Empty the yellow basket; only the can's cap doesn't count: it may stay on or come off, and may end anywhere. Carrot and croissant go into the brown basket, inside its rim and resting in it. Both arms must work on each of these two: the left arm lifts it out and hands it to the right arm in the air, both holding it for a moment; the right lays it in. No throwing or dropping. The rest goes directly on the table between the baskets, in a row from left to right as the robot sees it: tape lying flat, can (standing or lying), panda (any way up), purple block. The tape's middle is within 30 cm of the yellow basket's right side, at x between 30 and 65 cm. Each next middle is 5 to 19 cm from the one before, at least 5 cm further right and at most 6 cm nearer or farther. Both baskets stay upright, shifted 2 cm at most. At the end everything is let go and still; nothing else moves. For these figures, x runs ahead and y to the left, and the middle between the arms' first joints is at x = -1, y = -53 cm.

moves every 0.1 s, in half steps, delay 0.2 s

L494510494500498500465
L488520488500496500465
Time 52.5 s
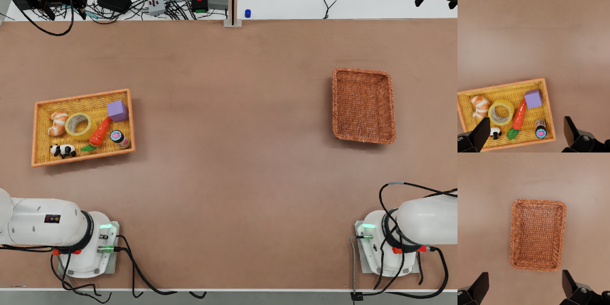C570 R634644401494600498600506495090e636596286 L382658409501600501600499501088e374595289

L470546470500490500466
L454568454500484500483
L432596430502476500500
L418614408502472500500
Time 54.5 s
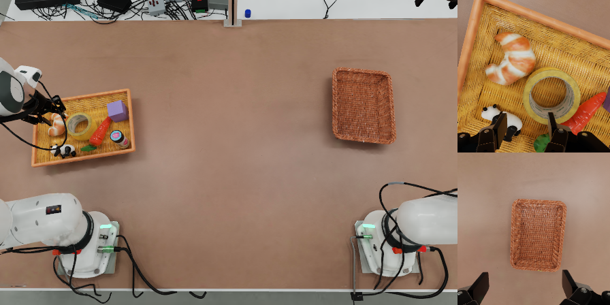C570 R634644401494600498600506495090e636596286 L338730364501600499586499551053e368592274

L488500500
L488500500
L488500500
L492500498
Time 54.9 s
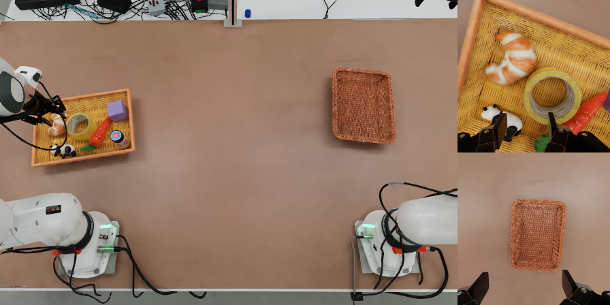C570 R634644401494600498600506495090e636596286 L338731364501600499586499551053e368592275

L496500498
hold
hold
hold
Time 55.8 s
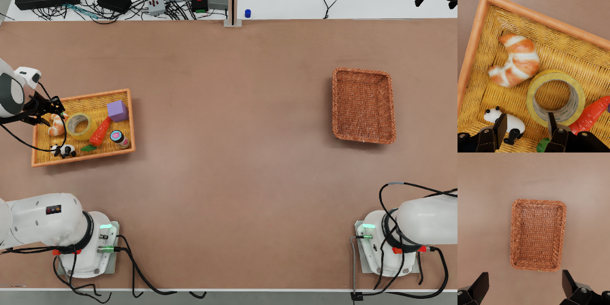C570 R634644401494600498600506495090e636596286 L337732364500600500586500552053e367592276

L500596504
L502584504
L504568506
L506554508
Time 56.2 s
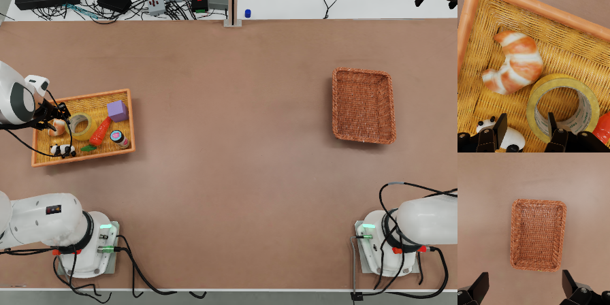C570 R634644401494600498600506495090e636596286 L336744364498600500586502552053e365594286

L508544510
L508532512
L508522514
L510514514
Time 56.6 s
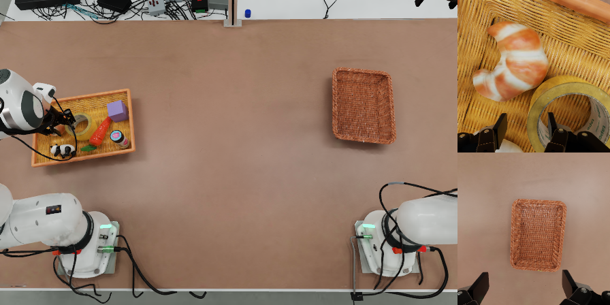C570 R634644401494600498600506495090e636596286 L335752363498600499585502552053e364597294

L510508516
L510506516502502496460
L508504514502502496460
L508502514502502496460
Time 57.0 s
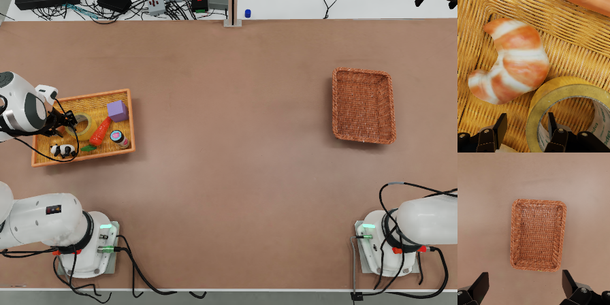C570 R634644401494600498600506495090e636596286 L335755363498600499585502552053e363598297

L508502512502502496464
L508502510500502496480
L508502510500500496481
L508502510500500496481
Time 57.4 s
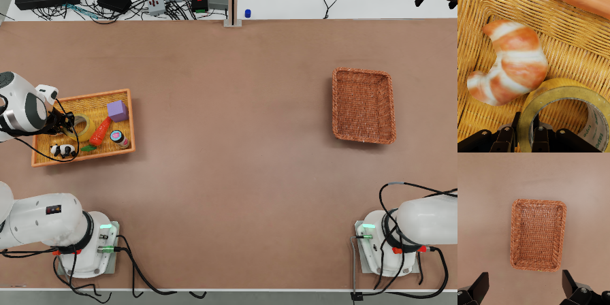C570 R634644401494600498600506495090e636596286 L335755363498600500586502552019e363598297

L508502510
L506502508
L506502504
L506502502
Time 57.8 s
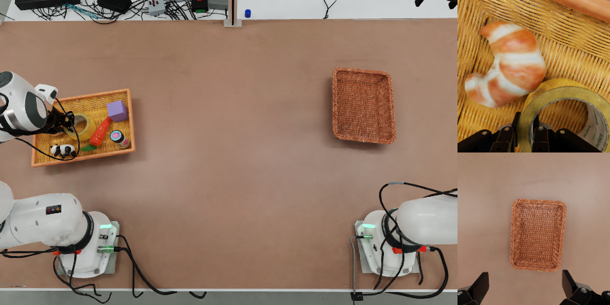C570 R634644401494600498600506495090e636596286 L336755364499600500586501552018e363598297

L504490500
L504478498
L504444496
L502410494
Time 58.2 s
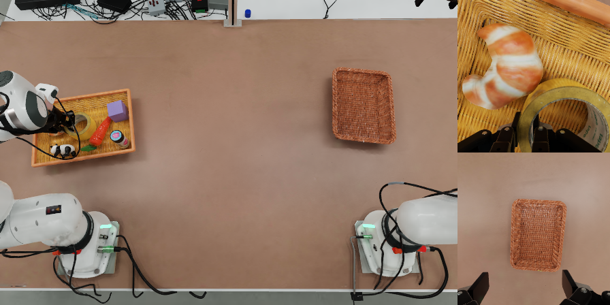C570 R634644401494600498600506495090e636596286 L336755365499600500586500551018e363598297

L504362492
L506324488
L528328486
L548350484502498504490
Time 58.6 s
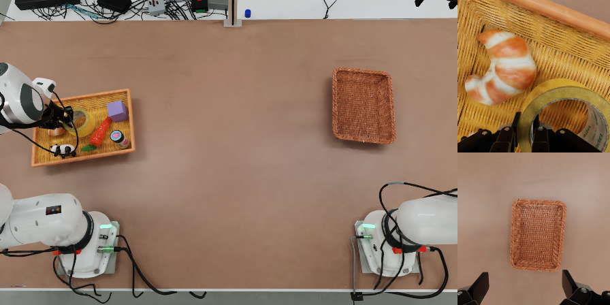C570 R634644401494600498600506495090e636596286 L337747366501600499586500551018e365596292

L552402482502498506490
L546446482500498506490
L524478476498496506490
L504490474498496506490
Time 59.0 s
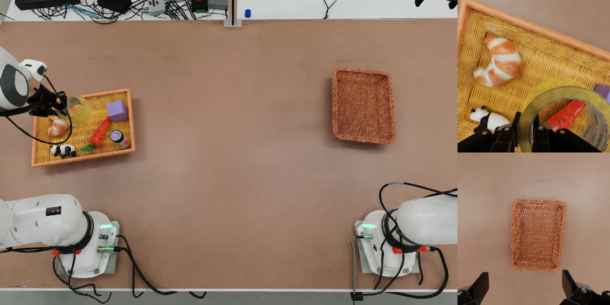C570 R634644401494600498600506495090e636596286 L345727368503600501586498550018e369592275

L492490474498496506490
L488488476498496506490
L486486478500496506490
L486486478500496506490
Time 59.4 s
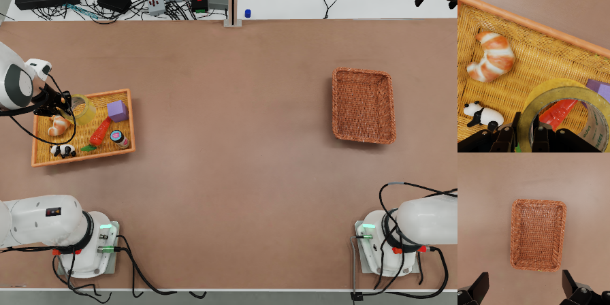C570 R634644401494600498600506495090e636596286 L348727368503600500586498550018e369592273

L488486480500498506490
L490486482
L494488488
L496492492
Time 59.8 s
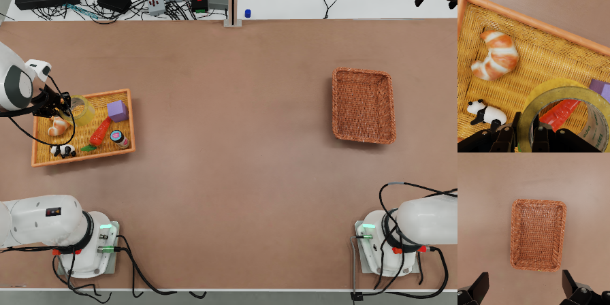C570 R634644401494600498600506495090e636596286 L347726367500600500586500551018e370592272

L496496498
hold
L498504504
L500504504
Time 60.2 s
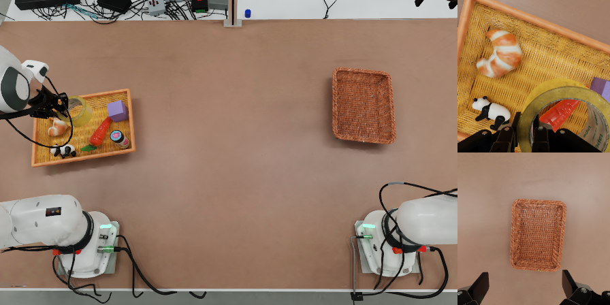C570 R634644401494600498600506495090e636596286 L346725365500600500586500551018e370592269

L500504504
L500504504
L500504504
L500504504
L500504504
L500504504
L500504504
L500504504
L500502504
L500500506
L500498506
L500498506
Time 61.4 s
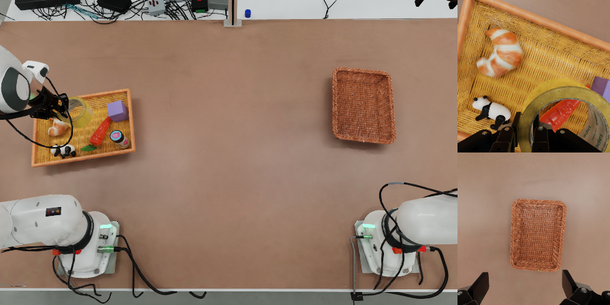C570 R634644401494600498600506495090e636596286 L346725365500600500586500551018e370592269

L500500504
hold
L514500504
L528500504
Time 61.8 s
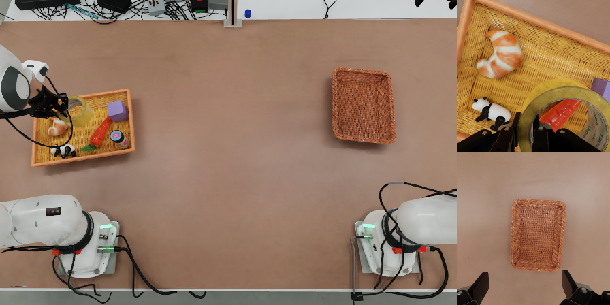C570 R634644401494600498600506495090e636596286 L346725365500600500586500551018e370592270

L566498510
L600498513
L644498517
L674498517
L690498517
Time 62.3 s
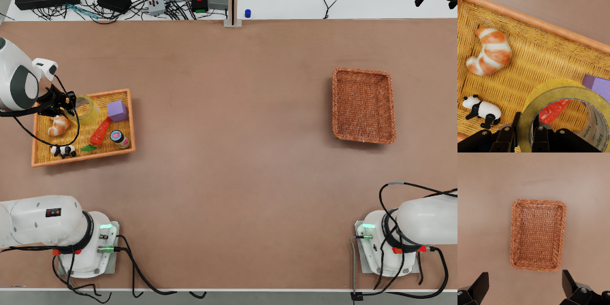C570 R634644401494600498600506495090e636596286 L355725367498600500586502550018e371592270

L696496519500496494490
L694496521500494494490
L692498523498494494490
L690514523496494494490
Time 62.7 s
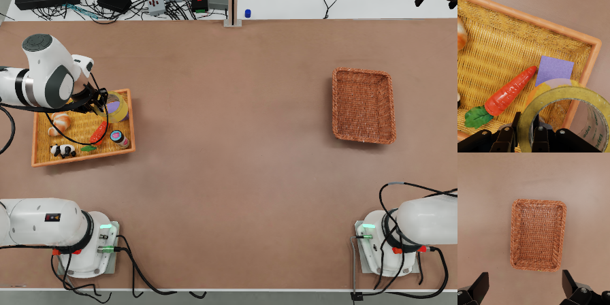C570 R634644401494600498600506495090e636596286 L383724370497600501587502549018e375592271

L688530523496494494490
L658566519494494494490
L628596519496494494490
L580622520498496496490
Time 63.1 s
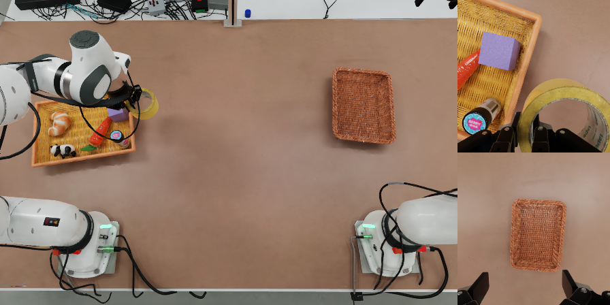C570 R634644401494600498600506495090e636596286 L411725373497600501587502550018e379593279

L546636518
L522620514
L510598510
L502568510
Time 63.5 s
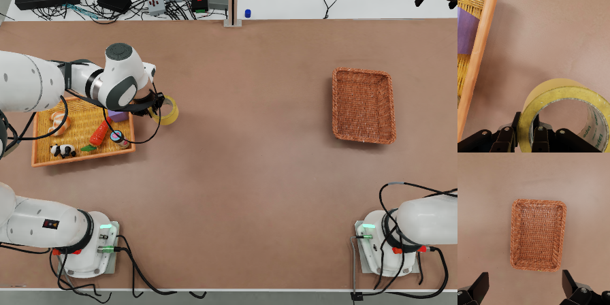C570 R634644401494600498600506495090e636596286 L425742374499600500587501550018e383598295

L500546510
L500526508
L502514506
L502506504
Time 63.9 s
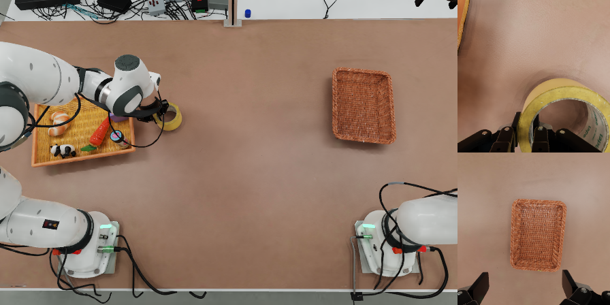C570 R634644401494600498600506495090e636596286 L425754375499600498587502550018e384603306

L502502504
hold
hold
hold
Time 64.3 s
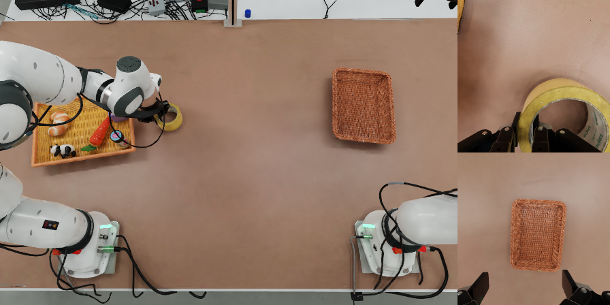C570 R634644401494600498600506495090e636596286 L425756375499600498587502550018e385604308

L498500502504496500535
L498500500502496500535
L498500498502498500535
L498500496500500500525
L496502494500500500511
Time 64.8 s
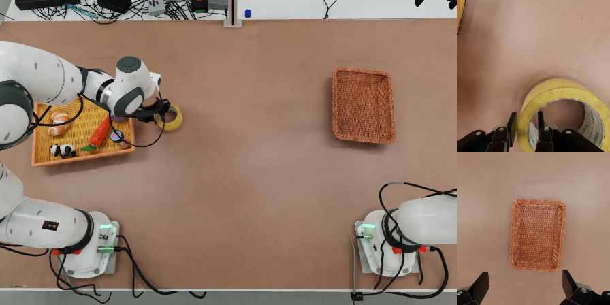C570 R634644401494600498600506495090e636596286 L426755376499600500586501551035e385604308

L496502494
L496502494
L498500494
L498500496
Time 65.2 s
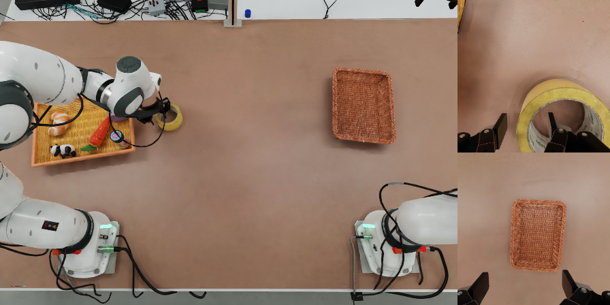C570 R634644401494600498600506495090e636596286 L426755376499600500586501552053e385604308

hold
hold
hold
L500486500
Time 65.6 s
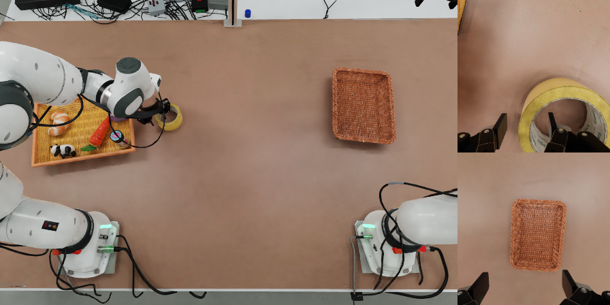C570 R634644401494600498600506495090e636596286 L425756375499600500586501552053e385604307

L500474500
L500442500
L498410498
L486370488498504500500
L476340480496510498500
L434348464496526496525
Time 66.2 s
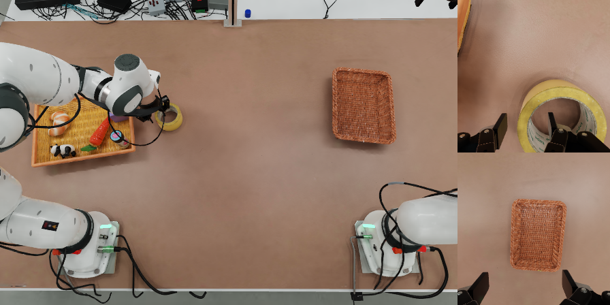C570 R634644401494600498600506495090e636596286 L426750377499600501586500552053e384602303

L398370449496538494525
L360422433496550492525
L340464423494558492511
L334494421496562490500
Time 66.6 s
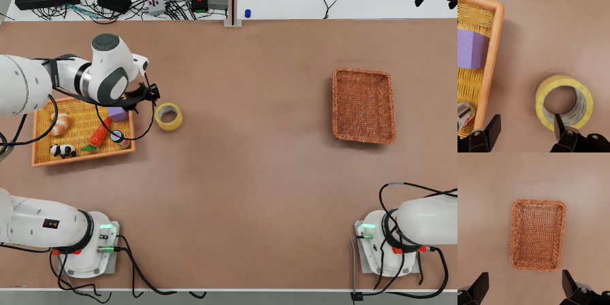C570 R634644401494600498600506495090e636596286 L417730375500600501592499540073e380595286

L338506421496564488500
L348508427498562486500
L354506435500562486500
L374502445502556486500
